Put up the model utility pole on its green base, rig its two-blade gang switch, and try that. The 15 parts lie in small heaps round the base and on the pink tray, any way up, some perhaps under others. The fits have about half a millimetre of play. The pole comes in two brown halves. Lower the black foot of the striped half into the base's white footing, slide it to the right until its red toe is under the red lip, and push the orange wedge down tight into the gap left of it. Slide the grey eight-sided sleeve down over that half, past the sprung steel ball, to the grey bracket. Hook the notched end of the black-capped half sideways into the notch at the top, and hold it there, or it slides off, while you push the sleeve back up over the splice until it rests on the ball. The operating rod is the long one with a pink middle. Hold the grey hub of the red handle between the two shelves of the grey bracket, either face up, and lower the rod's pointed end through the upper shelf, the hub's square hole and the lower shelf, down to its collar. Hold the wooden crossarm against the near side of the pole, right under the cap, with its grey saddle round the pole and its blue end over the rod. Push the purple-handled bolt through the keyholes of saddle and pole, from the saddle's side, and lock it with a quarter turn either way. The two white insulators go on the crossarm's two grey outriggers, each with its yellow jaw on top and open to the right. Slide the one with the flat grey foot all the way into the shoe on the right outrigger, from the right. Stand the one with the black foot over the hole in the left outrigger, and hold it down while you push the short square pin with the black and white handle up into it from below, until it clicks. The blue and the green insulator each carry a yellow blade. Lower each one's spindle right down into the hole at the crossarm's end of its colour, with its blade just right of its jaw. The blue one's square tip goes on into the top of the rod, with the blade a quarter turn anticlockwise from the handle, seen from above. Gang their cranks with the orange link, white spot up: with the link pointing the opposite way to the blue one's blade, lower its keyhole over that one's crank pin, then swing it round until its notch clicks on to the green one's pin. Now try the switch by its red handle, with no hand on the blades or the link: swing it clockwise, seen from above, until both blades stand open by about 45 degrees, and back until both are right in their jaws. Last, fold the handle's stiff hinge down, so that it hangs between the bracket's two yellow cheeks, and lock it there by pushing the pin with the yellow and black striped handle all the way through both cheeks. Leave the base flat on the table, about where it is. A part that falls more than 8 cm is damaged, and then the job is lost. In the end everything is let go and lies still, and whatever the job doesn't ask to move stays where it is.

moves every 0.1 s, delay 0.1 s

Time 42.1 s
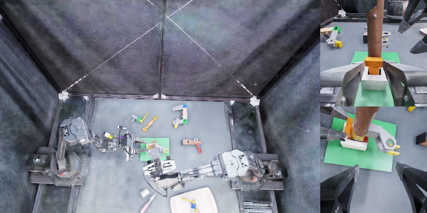C565 R508795319503577564596481518060 L494798334598521506493500600028

L501497500
L501497500
L501497500
L501497500
L501497500
L501497500
L501497500
L501497500
L501497500
L501498500
L501498500
L501498500
L501498500
L501498500
L501498500
L500501500500500498490
L500504501500499497490
L500508500
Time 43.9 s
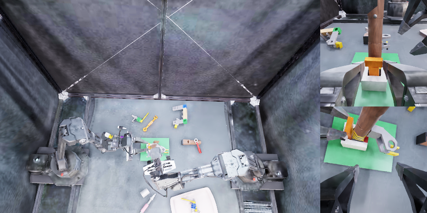C565 R508795319503577564596481518060 L494796335598516507493500600028

L498518500500499501490
L497519500
L497519499500500503490
L497520499499500503490
L496522499499500504490
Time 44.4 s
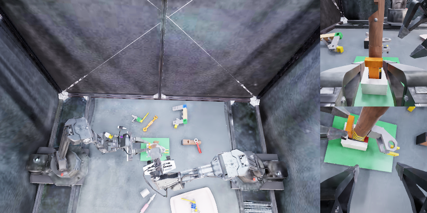C565 R508795319503577564596481518060 L494797335599513507493500600028

L496522499499500504490
L496521499499500505490
L496519499499500505490
L496517500499500505490
L496517500499500505490
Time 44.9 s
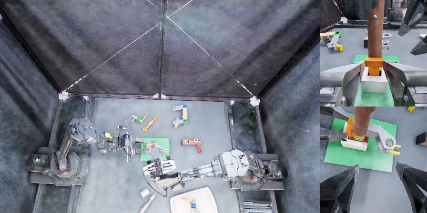C565 R508795319503577564596481518060 L494799335599512507493500600028

L496517500499500505490
L496517499499500505490
L497514500500499505490
L497513499500500504490
L497513499499500504490
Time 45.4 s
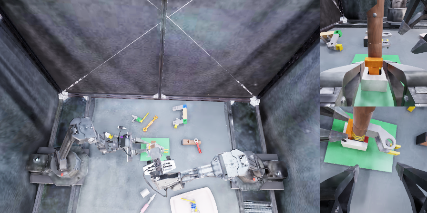C565 R508795319503577564596481518060 L494799335599512507493500600028

L497513499499500504490
L497512500499500505490
L496513499499500505490
L496513500499499505490
L497512499499500504490
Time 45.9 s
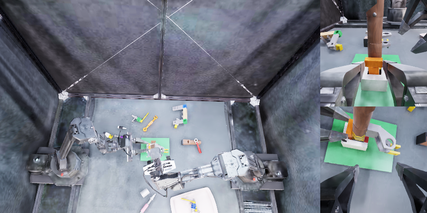C565 R508795319503577564596481518060 L494799335599512507493500600028

L497512500499500504490
L496513499499500505490
L496513499499500505490
L496513499499499505490
L497511500499500504490
L497509500499500504490
L497509500499500504490
L497509501499500504490
L497509500499500503490
L497509500499500503490
L498509501499499503490
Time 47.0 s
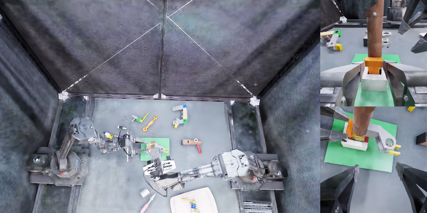C565 R508795319503577564596481518060 L494799335599513507493500600028

L498509501499499503490
L498509500499500503490
L498509500499500503490
L498509500499500503490
L498509500499499503490
L498509500499499503490
L498509500499500503490
L498509500499500503490
L497510500499500504490
L496512500499500505490
L496512500499499505490
L497511500499499504490
L497511500499499504490
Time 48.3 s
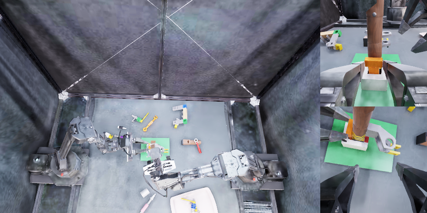C565 R508795319503577564596481518060 L494800335599513507493500600028

L497510500499500504490
L497511499499500504490
L496511500499500504490
L497511499499500504490
L497511500499499504490
L497511500499499504490
L497511499499500504490
L497510500499500504490
L497510500499500504490
L497510500499500504490
L497509500499499501490
L497507500499499499490
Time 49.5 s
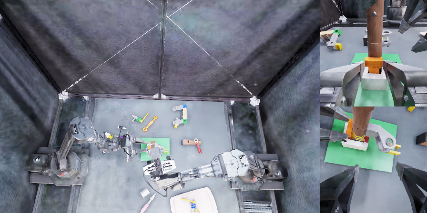C565 R508795319503577564596481518060 L494800335599513506494500600028

L498505500499499498490
L499502500500499497490
L499501500500499497490
L499500500501499497490
L499503499500500500490
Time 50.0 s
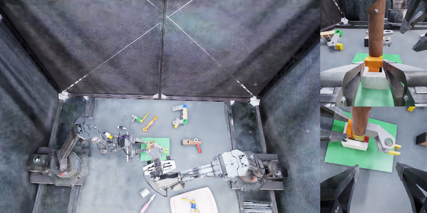C565 R508795319503577564596481518060 L494801335599509508492501600028

L499506499500500502490
L499507499
L498509498500500503490
L498511498500500504490
L498511498500500504490
L498510498500500504490
L498509499500500504490
L498509498500500504490
L498510498500500504490
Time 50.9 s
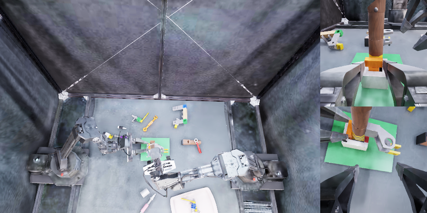C565 R508795319503577564596481518060 L494801335599510508492500600028

L497510498500500504490
L497510498500501504490
L497510498500501503490
L497509499500500503490
L497509498499500503490
L497509498499500504490
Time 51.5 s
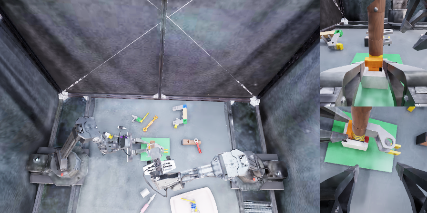C565 R508795319503577564596481518060 L494801335599510508492500600028

L497509498499500504490
L497510498500500504490
L497510498500500503490
L497509498499500503490
L498506499500500502514
L500502501500500501511
L500502501500500501509
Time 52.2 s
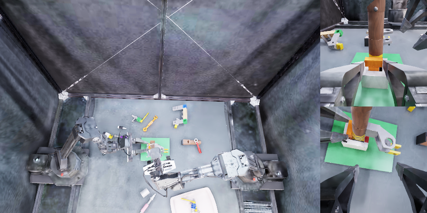C565 R508795319503577564596481518060 L494802335599511508492500600038

hold
hold
hold
hold
R506492505500501501500 L490498500500500500513
R511483508500502502500 L481497500500500500513
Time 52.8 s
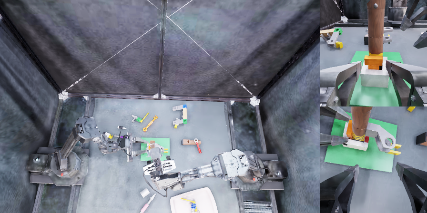C565 R509795319503577564596481518060 L494802335599511507493500600044

R522468514500503504500 L469496499500500500507
R530458520499504506500 L463493497
R533459531499507506500 L481482481501505504500
R533464539500510506500 L502471466502509508500
R519483542500511504500 L516470454500510514500
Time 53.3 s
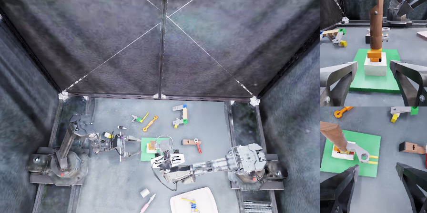C565 R520780327501577563599488512060 L486796332599514504496498600051

R505498541500512502500 L521475450497509519500
R498508533500510500500 L520483456493503523500
R496509525500508499500 L520485461491499524500
R497508514500504499500 L516489459487496527500
R498506506 L512491456484494529500
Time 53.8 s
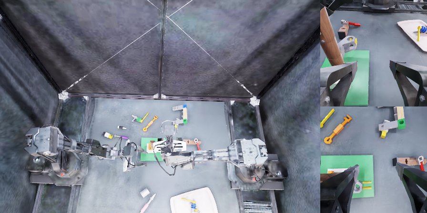C565 R521779340508577563600490499060 L494790313588547496500509600051

R498505502 L506495454484490533500
R498504502 L502497454485487535500
R498504502 L497500452488484537500
R499504502 L492506451490482539500
R499503502 L488514450493482541500
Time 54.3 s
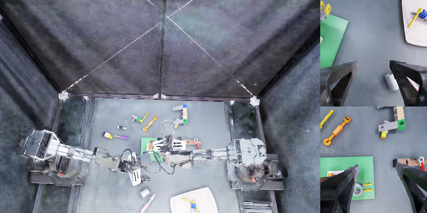C565 R521780340509577563599490499060 L493790293552586497467523591051

L485519449495483541500
L487524456498485537500
L488527461500488532500
L493526476500493520500
L498523486500497510500
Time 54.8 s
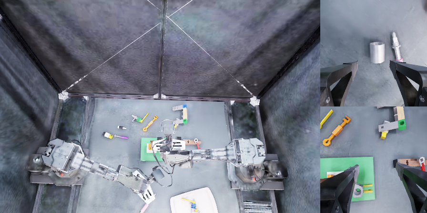C565 R521780341509577563599489498060 L486801277502600501440501580051

L501513493500499503500
L502505496
L503499496
L503498496
L503498496
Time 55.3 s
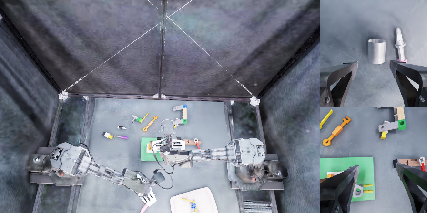C565 R521780341509577563599490498060 L485805276499600501439499579051

L503498496
L501499496
L501499498
hold
hold
